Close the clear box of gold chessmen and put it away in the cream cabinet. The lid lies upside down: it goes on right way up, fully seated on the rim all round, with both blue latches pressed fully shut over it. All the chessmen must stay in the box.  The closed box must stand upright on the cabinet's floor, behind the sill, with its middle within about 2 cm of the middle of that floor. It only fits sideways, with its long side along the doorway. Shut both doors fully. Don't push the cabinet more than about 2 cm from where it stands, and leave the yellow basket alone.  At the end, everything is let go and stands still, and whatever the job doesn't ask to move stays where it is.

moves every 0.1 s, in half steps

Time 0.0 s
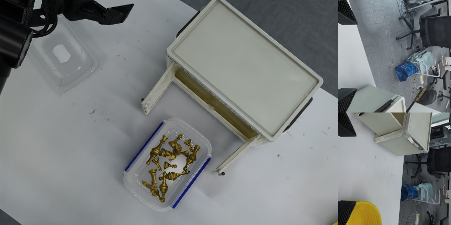C579 R566689214535558574590501457103e476619121 L477691359568559544556496417104e401649252

R483506511493498511488 L476512488511508507485
R464512523488498520488 L450522475522518516485
R459506535489496521479e552496479 L433538463524520522473e397470479
R457506533487494523484e564502481 L430542463523520523480e392462485
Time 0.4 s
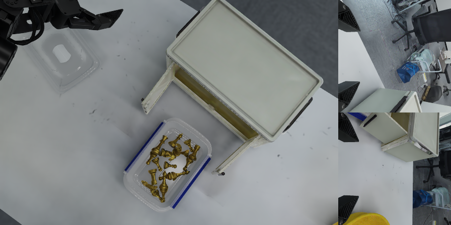C579 R559692217525569568590511457087e482620120 L469693355568557546546515412082e389646248

R457510529484492522478 L430544459523522523473
R459506535487496523485 L431542460523522523481
R460506536489496521478 L429544461523520523473
R463504537489494521485e555542531 L430540466523520520481
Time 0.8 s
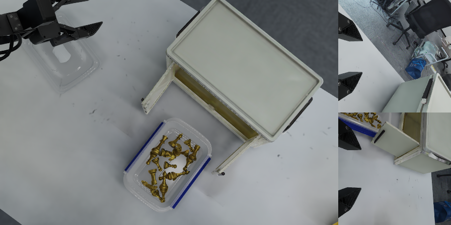C579 R549696222509579561588522458064e491626123 L457699349567558546528538412052e374639245

R464506536487496523479e556546540 L430540463523520520473e439458494
R469506535488496520485 L430540466524520522481e443458499
R466506537489496521478 L433542463523522523481
R464510536489496521484 L433542463522520521489
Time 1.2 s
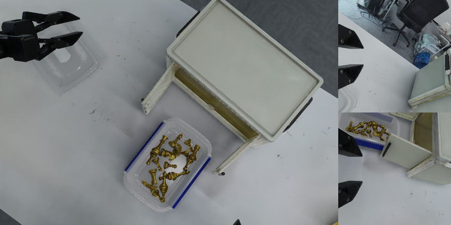C579 R540699227493585552584533457041e501635133 L444705342566558548508557418027e364631244

R461512541485500514487 L434540468522520521493
R455516543481502508494 L434540468522520521500
R450528534470504503500e569522553 L435538469523520523500
R438532538464504503500e551532575 L437540468523520523500
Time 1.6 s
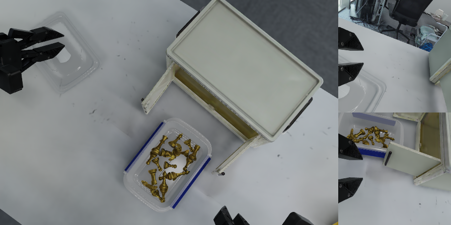C579 R532702234490590543582532453032e509640141 L432712337565559549487571431022e359626245

R432534543460506501500e548530581 L440540468522522521500
R424538546456506502500e551526582 L440542468522522521500
R422546540458504502500e548522577 L441546470520518520500
R428550531461502502500e539516569 L445546469517516515500
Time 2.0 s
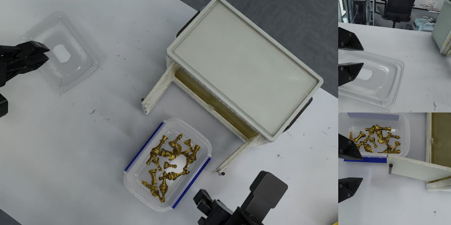C579 R521709241491597523579521443032e515644152 L421720331564559550468579447022e355622246

R443538524476498501500 L455540472513514513500
R469526519487498500500 L464536480510510513500
R477520516491500502500e523500520 L472528487509508508500
R483516511493500501500e534494511 L477524490507506505500
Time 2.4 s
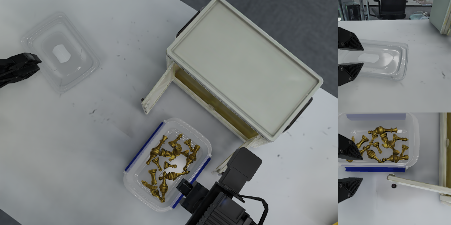C579 R514714244491599513579515441032e519646160 L414727327563560550459580456022e355621248

R489514506 L481518492505504506500
R489510506497500500500 L487514493504504505500
R492508506496502501500 L489512493504504502500
R492508506e526494507 L491512495502504503500
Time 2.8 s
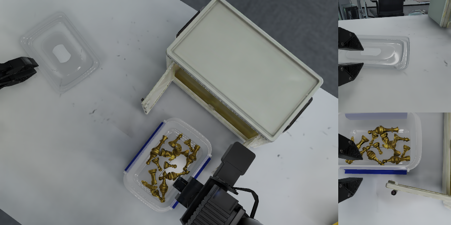C579 R512716246490599510579514440032e521645162 L411729326563560550456580460022e355622248

R492508506497500500500e534490504 L492510496502502503500
R496508501 L490510497504502502500
R492506503497500500500 L491512495502502503500
R497504502 L493508498
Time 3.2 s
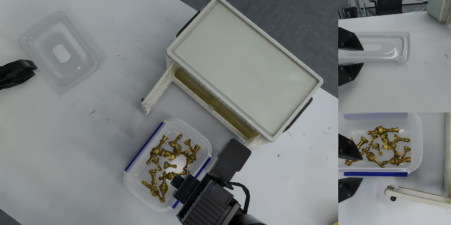C579 R511718246491599508579512440032e524645163 L410731325563560550454580462022e355622249

Re514496505
Re514496502
hold
hold
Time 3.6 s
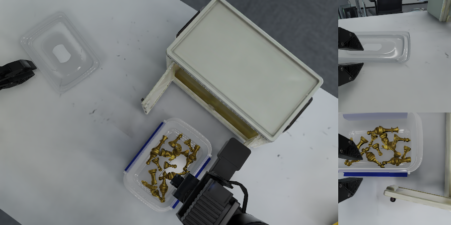C579 R511718246491599508579512439032e525644163 L410731325562560550453580462022e356622249

hold
L501506502
L502510503
L505510503
L505510503500502500500
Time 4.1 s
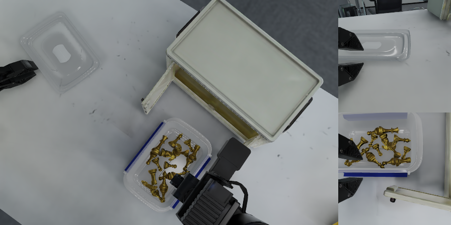C579 R511718246491599508579512440032e525644163 L410733325562560550453580462022e356623250

L504512505
L502510503
L503508500
L502508499
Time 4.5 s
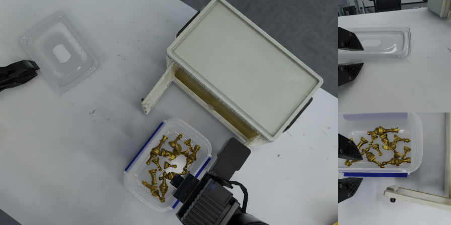C579 R511718246491599508579512440032e525644163 L410735326563560549453580463022e358625251

L502508499
L502506499
L502508499
L500500500
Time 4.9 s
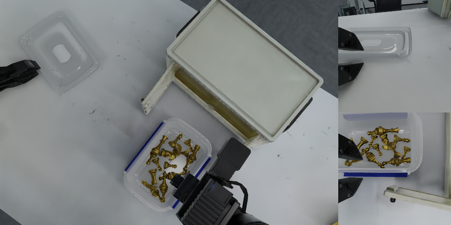C579 R511718246491599508579512440032e525644163 L411736327563560550453580463022e358625252

L500500500
L499498498
hold
hold
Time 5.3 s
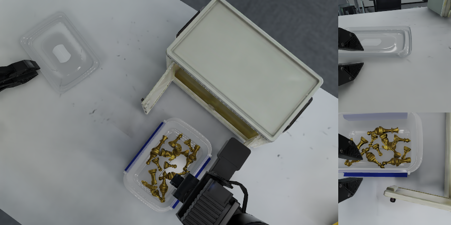C579 R511718246491599508579512440032e525644163 L410736326563560549453580463021e358625252

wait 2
R499516498500500500495 L502498499
R499532498500500500495 L500496500
R499536496497500500488 L508496504502500499500
R496530495497498500490 L515498506
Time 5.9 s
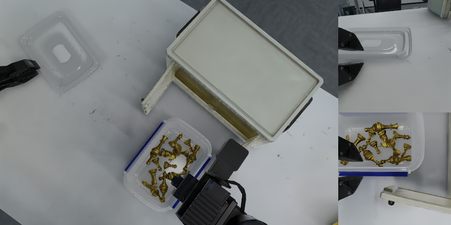C579 R511723246491599508579512440024e525644163 L411735327563560549453580463021e358625252

R499516498500498500483e514496502 L521500511
R499506498500500500487e517494499 L521502511
R503502498499500498483 L513502507502498499493
R500500500500500500489 L506506501502498499493
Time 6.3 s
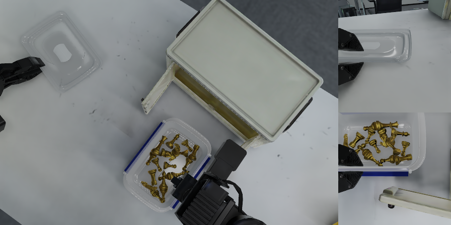C579 R511724246491599508579512440009e527644163 L414735328563559550454580463018e359626252

R488500484500500500492 L500508497500500500487
R473500473500500500492 L498508497500500500490
R463500466498500501493 L499504498500500500488
R464500467 L500502497500500500492
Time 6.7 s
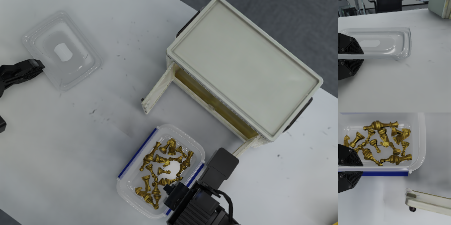C579 R506724242491599508579512440009e525643159 L414736328563559550454581463008e360627252

R476502478 L500502497498500501492
R479502483e503494485 L500494497498500501493
R480500485e505494486 L499486498
R479500483 L498484501
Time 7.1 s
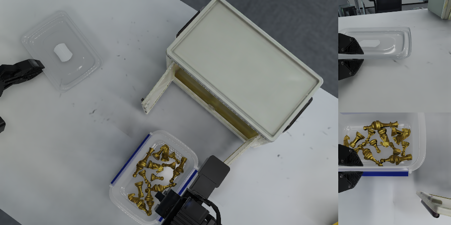C579 R502724238491599508579512440009e524643156 L414735328563560550453580462008e359626252

R482500486 L498486501
R487500493 L500492500
R495500497 L498492501
L500488503
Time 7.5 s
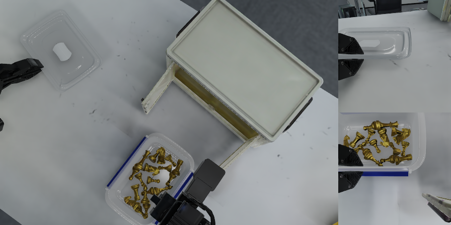C579 R500724237491599507579512440009e524642154 L414733328563560550453580462008e357625251

L500484503
L498484501
Re513496500 L498488501
Re513496500 L498494501
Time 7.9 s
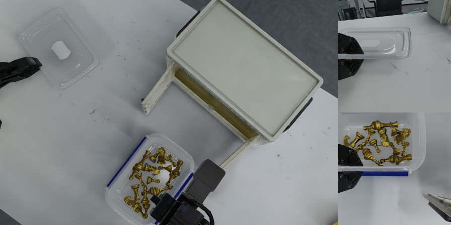C579 R500724237491599507579512440009e524642154 L414730328563560550453580462008e356623250

hold
hold
hold
hold
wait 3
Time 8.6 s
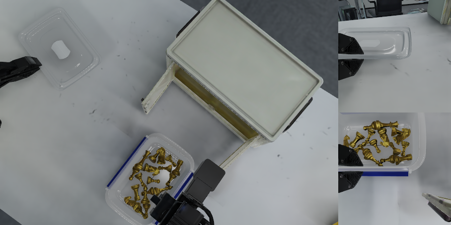C579 R500724237491599507579512440009e525642154 L413730328563560550453580462008e356623250

hold
R498500501500500500509 L516480482486498498506
L533462464473496498500
L530464467480498498500
R500500500500500500514 L527466463478496497500
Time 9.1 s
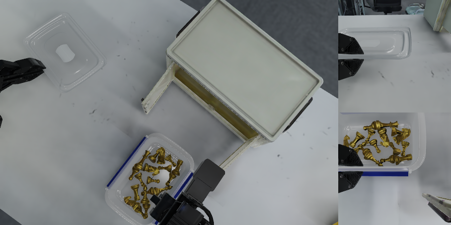C579 R500724237491599507579512440010e525642154 L419724323562566542455574449008e353619247

R500500500500500500505 L532462457470494498500
L530464467478498497500
R500500500500500500505 L527466466479498499500
R500500500500500500506e513496500 L533460461472496499500
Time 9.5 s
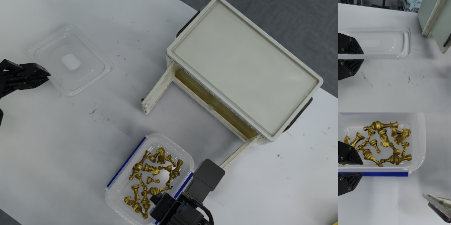C579 R499724237491599508579512440017e525642154 L425717316561573530458563434008e351615243

R500500500500500500505e514496502 L531464468478496497500
R503498498500498500508 L528464468478496497500
R502496499500500500507 L532460460472494499500
R503496500500500500505 L532464470480496498500
